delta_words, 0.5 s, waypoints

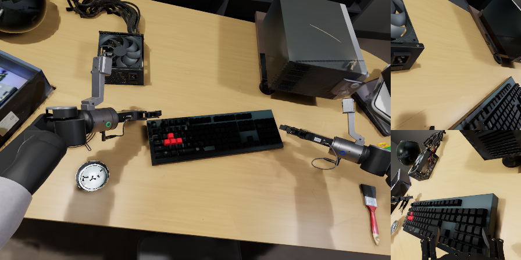R 416 646 365, -78 39 50, 60 69 40, 70. L -27 661 382, 63 59 51, 77 -57 -29, 70. Camera 726, 16 88 45, 98 -18 0

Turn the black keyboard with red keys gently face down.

R right 8 down 37 away 57 tipaway 4 ccw 2 tipleft 1 L right 3 down 26 near 40 tipaway 4 ccw 11 tipright 4
